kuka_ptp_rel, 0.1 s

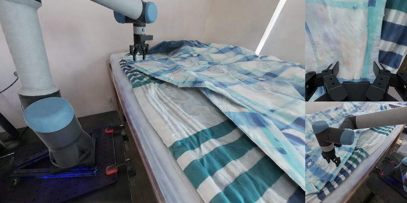R joints -149 -78 91 -105 -85 102, 434 -411 257, 9 4 -100, -34 94 0, 68. Camera -380 -212 466, 77 -29 -57, -34 -94 1

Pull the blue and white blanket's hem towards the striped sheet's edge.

PTP_REL {A1 0.15, A2 -0.64, A3 1.45, A4 -0.60, A5 -0.93, A6 0.09}
GRIP(67.5)
